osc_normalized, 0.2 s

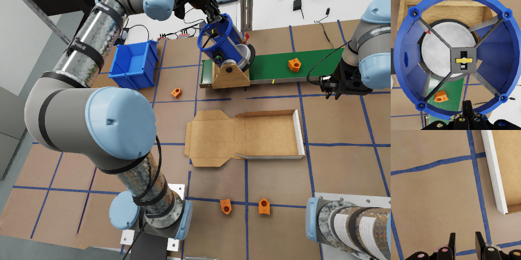R 438 -304 178, 0 0 -100, 18 98 0, 26. L 673 80 354, 19 -45 -87, 98 12 15, 1. Camera -2 2 859, 40 24 -89, 9 -97 -22

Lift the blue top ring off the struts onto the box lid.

[0.000, 0.000, 0.000, 0.000, 0.000, 0.000, 0.41, -0.002, -0.038, -0.062, 0.000, 0.000, 0.000, 0.99]
